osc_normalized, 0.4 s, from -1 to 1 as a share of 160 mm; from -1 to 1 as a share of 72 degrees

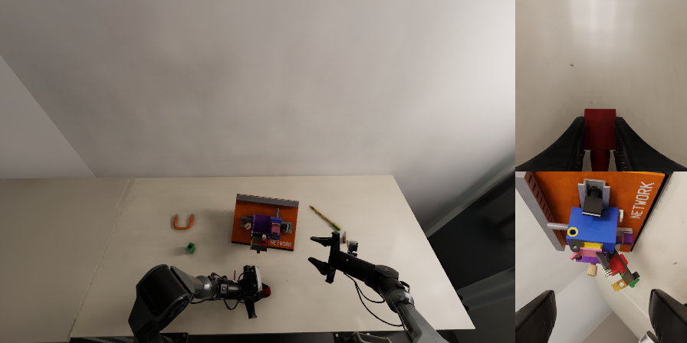R 265 -177 183, 57 69 -43, -67 9 -74, 70. L 172 -15 38, 11 -79 -60, -99 -14 0, 22. Camera -52 34 926, 67 -2 -74, -1 -100 2

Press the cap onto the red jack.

[0.000, 0.000, 0.000, 0.000, 0.000, 0.000, -0.41, 0.346, -0.105, 0.561, -0.106, -0.023, 0.188, 1.00]
